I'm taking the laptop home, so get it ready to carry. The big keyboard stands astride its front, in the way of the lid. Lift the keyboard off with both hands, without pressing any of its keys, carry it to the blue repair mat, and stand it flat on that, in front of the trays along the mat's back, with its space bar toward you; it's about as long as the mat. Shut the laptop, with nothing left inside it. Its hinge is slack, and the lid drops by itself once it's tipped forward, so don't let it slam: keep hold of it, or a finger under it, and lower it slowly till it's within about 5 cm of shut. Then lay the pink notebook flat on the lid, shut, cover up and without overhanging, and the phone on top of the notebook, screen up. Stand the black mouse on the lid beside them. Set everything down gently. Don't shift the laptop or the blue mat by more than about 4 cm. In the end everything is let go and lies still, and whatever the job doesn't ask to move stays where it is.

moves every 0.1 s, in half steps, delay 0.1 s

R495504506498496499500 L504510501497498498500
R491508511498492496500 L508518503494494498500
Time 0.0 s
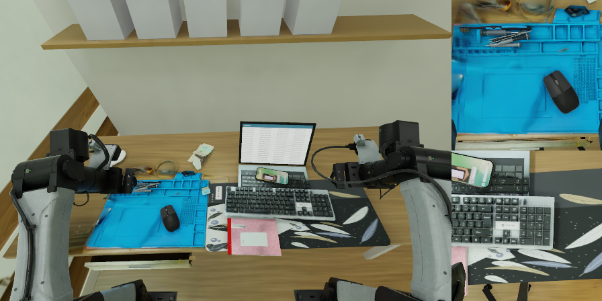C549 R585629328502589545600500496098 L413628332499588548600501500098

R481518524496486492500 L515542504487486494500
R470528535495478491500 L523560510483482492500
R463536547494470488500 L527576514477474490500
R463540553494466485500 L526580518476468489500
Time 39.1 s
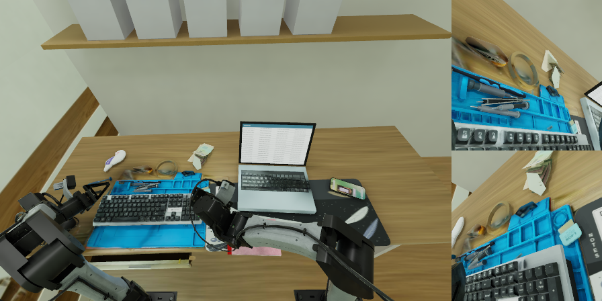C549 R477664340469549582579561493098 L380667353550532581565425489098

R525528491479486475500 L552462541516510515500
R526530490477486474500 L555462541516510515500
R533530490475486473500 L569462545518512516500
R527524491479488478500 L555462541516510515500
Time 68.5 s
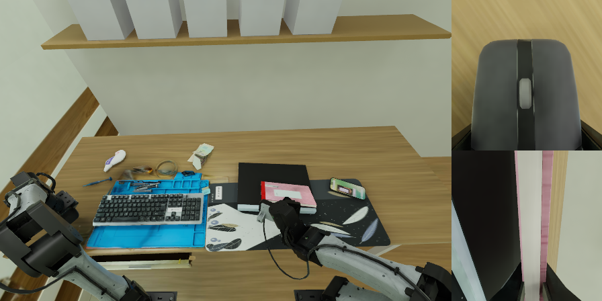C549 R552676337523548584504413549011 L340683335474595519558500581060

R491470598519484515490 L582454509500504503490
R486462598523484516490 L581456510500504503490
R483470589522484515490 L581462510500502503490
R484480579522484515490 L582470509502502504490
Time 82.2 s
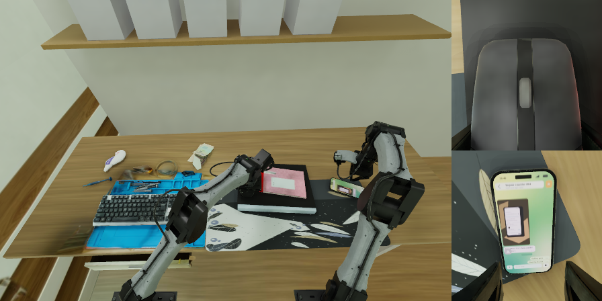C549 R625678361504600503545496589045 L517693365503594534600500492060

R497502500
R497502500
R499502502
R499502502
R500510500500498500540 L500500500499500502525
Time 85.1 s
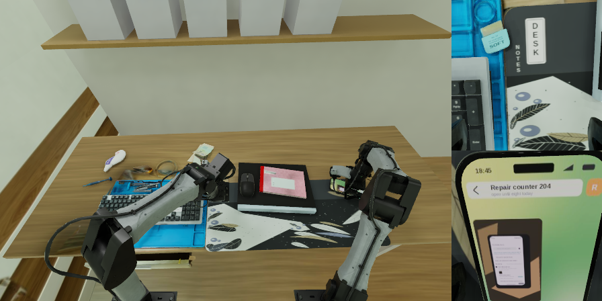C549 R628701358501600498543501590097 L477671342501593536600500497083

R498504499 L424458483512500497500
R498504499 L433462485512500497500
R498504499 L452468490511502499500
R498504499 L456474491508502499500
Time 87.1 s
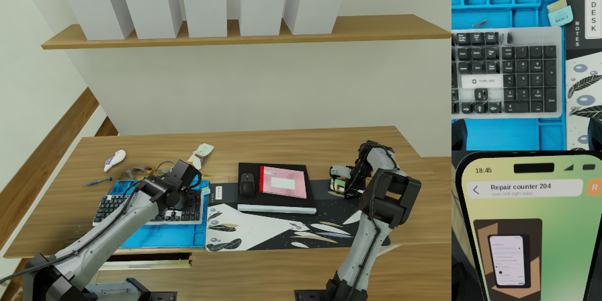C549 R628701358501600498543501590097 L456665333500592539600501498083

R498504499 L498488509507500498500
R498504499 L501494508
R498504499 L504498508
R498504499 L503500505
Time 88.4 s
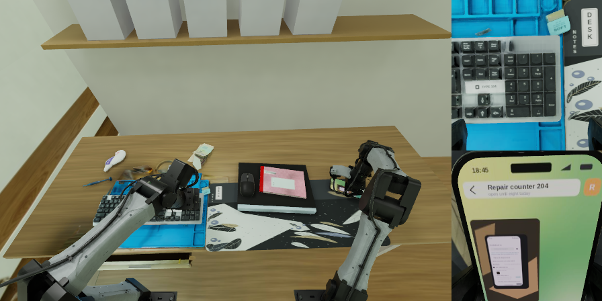C549 R628701359501600499543500590074 L455663334501591542600500498083

R497504495496502502492
R497504495496502502492
R497504495
R497504495
R497496495
R497490495
R497472495
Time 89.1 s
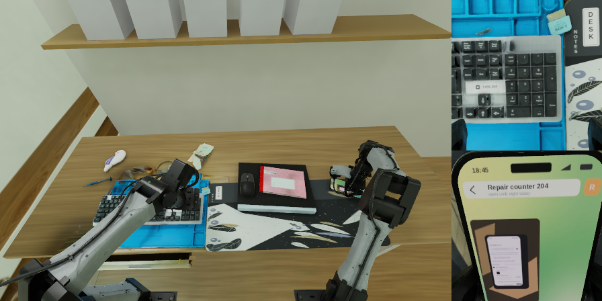C549 R628701359501600498543501590074 L455663334500591542600500498083

R497454495
R485428496500500500490
R475402503
R454382512509496495490
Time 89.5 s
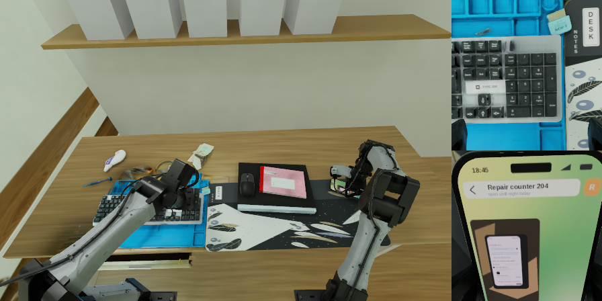C549 R627698357498600493544507590074 L455663334500591542600500498083

R435364518513494493490
R418366520516492492490
R415364520519492492490
R423370520520494491490
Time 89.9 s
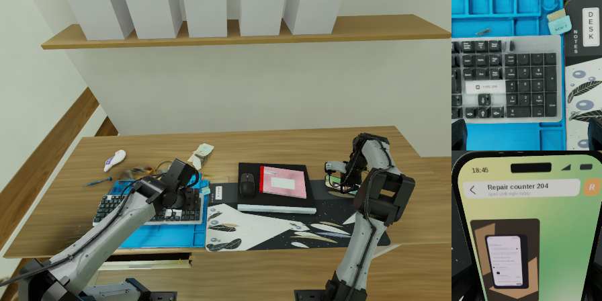C549 R616689359498600492539508592074 L455663334500591542600500498083

R421388519519496492490
R417404518518496494490
R414412516517496495490
R411418516517496495490
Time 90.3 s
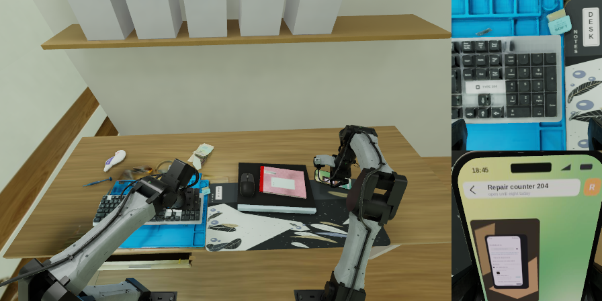C549 R602683361499600492535507593074 L455663334500591542600500498083

R410424513517496495490
R409430515518496496490
R434432512518498496490
R436438510517498498490
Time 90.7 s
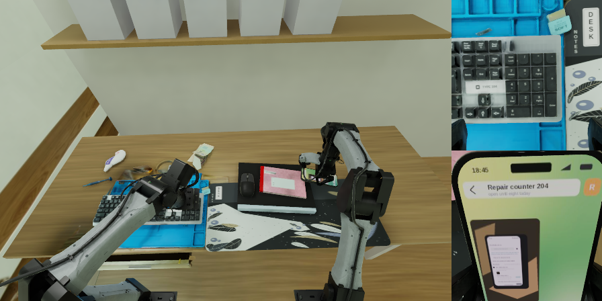C549 R588681363500600492531507595074 L455663334500591542600500499083

R430442511517498498490
R419444512517496498490
R432444512517496498490
R430450514517496498490
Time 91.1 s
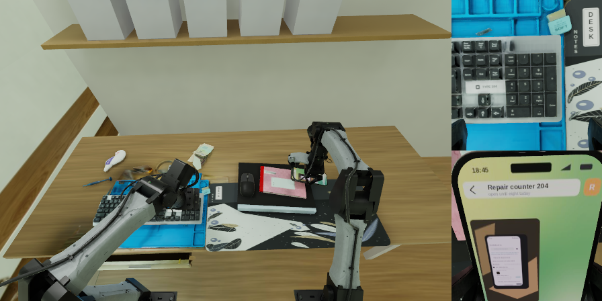C549 R577681364501600492527508596074 L455663334500591542600500499083

R430456518516498500490
R421464522517498501490
R436464523517500501490
R433486521514498501490
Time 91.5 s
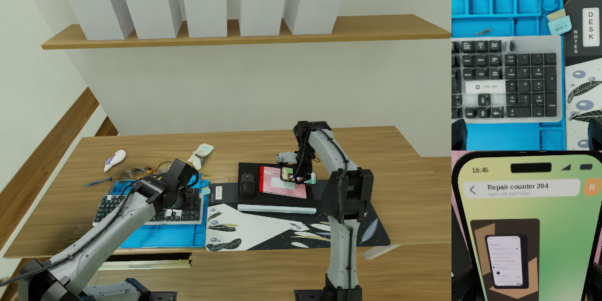C549 R566680364502600493525507597074 L455663334500591542600500499083

R436500526514500501490
R439504528514500501490
R445510531516498502490
R452510531519496502490
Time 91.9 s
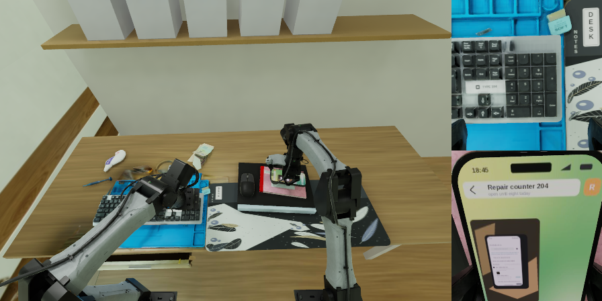C549 R558685365503600492523507597074 L455663334500591542600500499083

R469500529520496503490
R487498526519498502490
R499494524518500504490
R503492522518500504490
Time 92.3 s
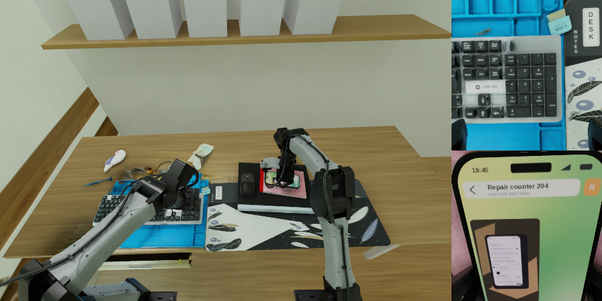C549 R555689366503600493522506597074 L455663334500591542600500499083

R499494520516500502490
R499500517514500501490
R499504517511498499490
R499508514511498499490
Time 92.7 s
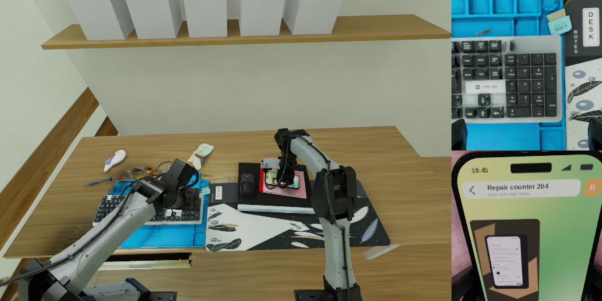C549 R555690366501600495522505597074 L455663334500591542600500499084

R501506511508498499490
R499504507507498498490
R501504508
R501504508
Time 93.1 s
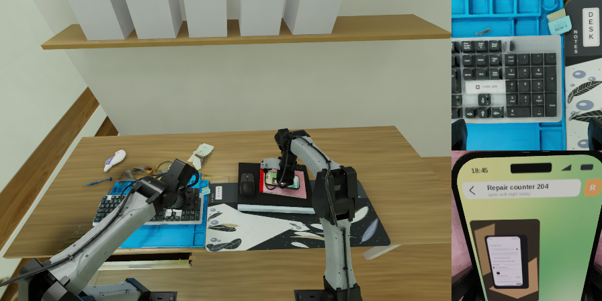C549 R555690366501600496522504597074 L455663334500591542600500499084

R501504508
R501504508
R501504508
R501504508
R499504507
R501504508
R501504508
R501504508
R501504508
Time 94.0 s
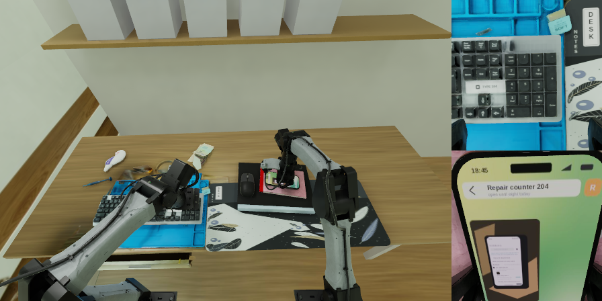C549 R555690366501600496522504597074 L455663334500591542600500499084

R501504508
R501504508
R501502508504500498525
R501500508504500498525
R503500510504500498518
R502500517508500499500
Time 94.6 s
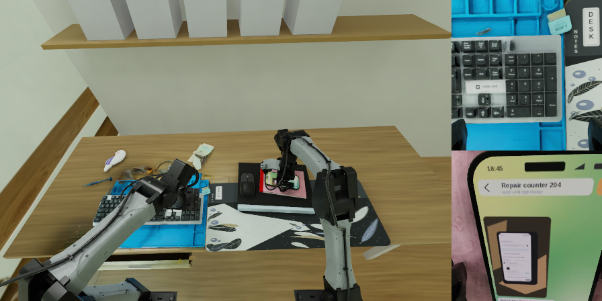C549 R555690364501600494522506597097 L455663334500591542600500499084

R502492517508500499500
R504486518508500499500
R502468517508500499500
R504448518510500497500
R504416508511500499500
R506388492514500501500
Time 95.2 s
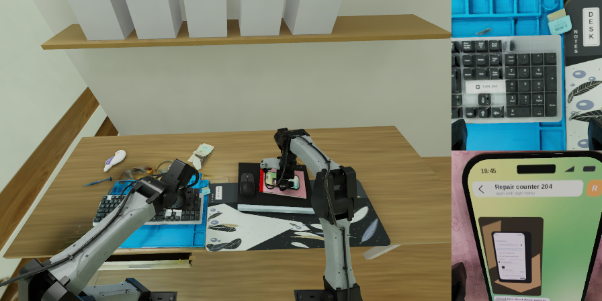C549 R555687366502600495522505597097 L455663334500591542600500499084

R508368471517500501500
R512346456524500501500
R509362466524500501500
R510372462526500503500
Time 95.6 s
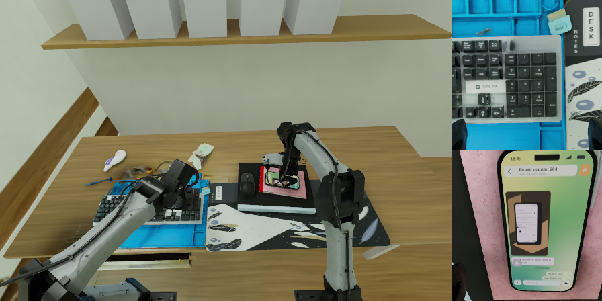C549 R556673361501600500522500598097 L455663334500591542600500499084

R511394460522500502500
R510412462519500502500
R508416471520500501500
R506430482519500502500
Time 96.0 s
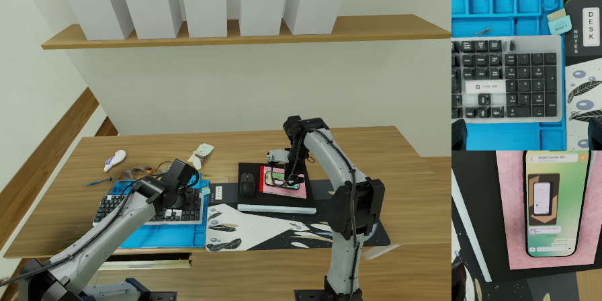C549 R556663356500600505522495597097 L455663334500591542600500499084

R506446489514500501500
R504458495513500500500
R505462497513500500500
R504460498513500500500
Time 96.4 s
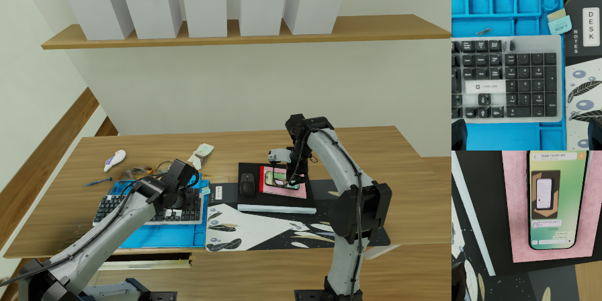C549 R557662355500600506522494597097 L455663334500591542600500499084

R504460498513500500500
R503462500513500500500
R503470500510500500500
R502482501507500501500
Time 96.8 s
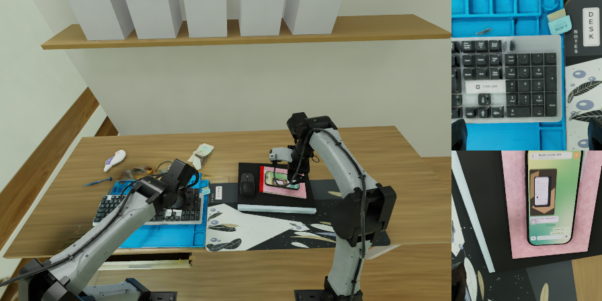C549 R557657354500599510522490597097 L455663334500591542600500499084

R499496504
R501502506
R501502506
R499502504
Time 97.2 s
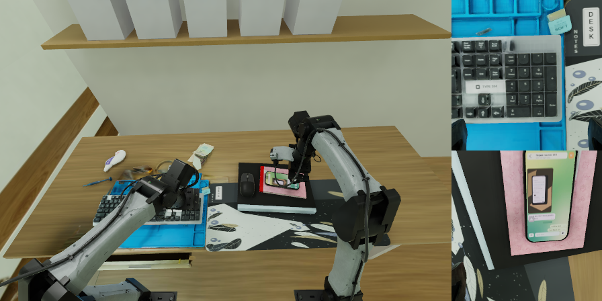C549 R557657354500599511522489597097 L455663334500591542600500499084

R499502504
R499502504
R500502503
hold
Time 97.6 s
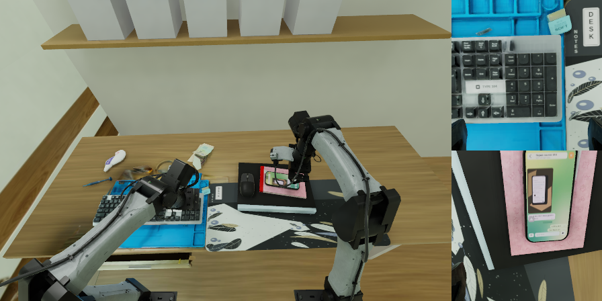C549 R557657354500599511522489597097 L455663334500591542600500499084

hold
hold
hold
hold
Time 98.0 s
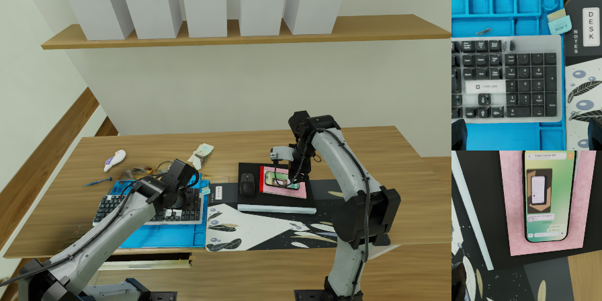C549 R557657355500599512522489597097 L455663334500591542600500499084

hold
hold
hold
hold
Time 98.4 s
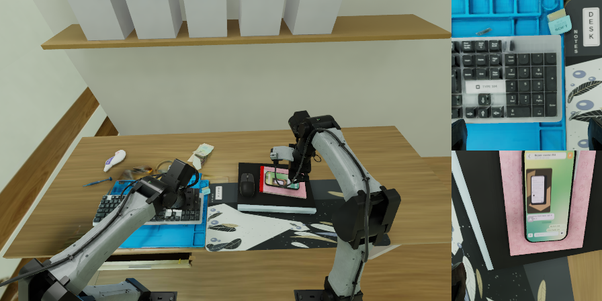C549 R557657355500599512522489597097 L455663334500591542600500499084

done
